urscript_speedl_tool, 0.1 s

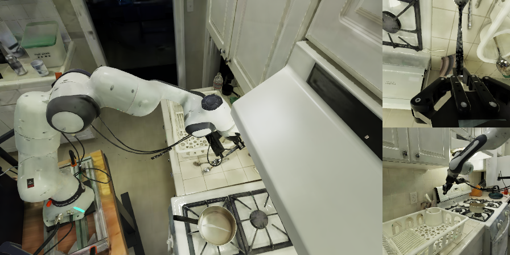R 220 741 517, 45 88 13, -37 5 93, 15. Camera 966, 0 77 64, 100 0 0

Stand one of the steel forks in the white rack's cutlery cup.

speedl(in_tool([-0.154, 0.115, -0.079, -0.01, -0.58, 0.26]), a=5)
rq_move(254)
